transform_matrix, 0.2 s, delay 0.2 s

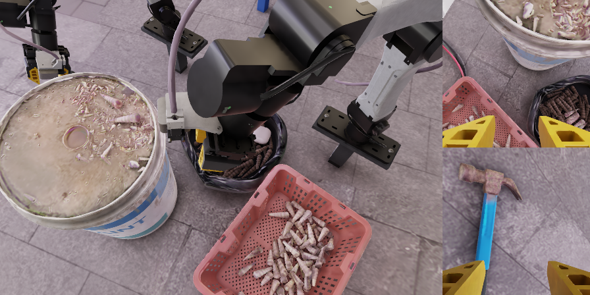R 357 -453 187, 50 9 -86, 80 -43 42, 47. L 359 111 424, 36 -38 -85, -72 -70 1, 32. Camera 512 262 845, -36 -28 -89, -59 81 -1
right matrix: 0.334 0.798 0.501 0.357 0.896 -0.434 0.094 -0.453 0.292 0.418 -0.860 0.187; gripper: 0.047
left matrix: 0.597 -0.718 0.358 0.359 -0.610 -0.696 -0.378 0.111 0.521 0.008 -0.854 0.424; gripper: 0.032

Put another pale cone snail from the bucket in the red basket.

right matrix: 0.334 0.798 0.501 0.357 0.896 -0.435 0.094 -0.453 0.293 0.417 -0.860 0.187; gripper: 0.048
left matrix: 0.548 -0.761 0.348 0.357 -0.641 -0.649 -0.409 -0.003 0.537 0.000 -0.844 0.428; gripper: 0.033
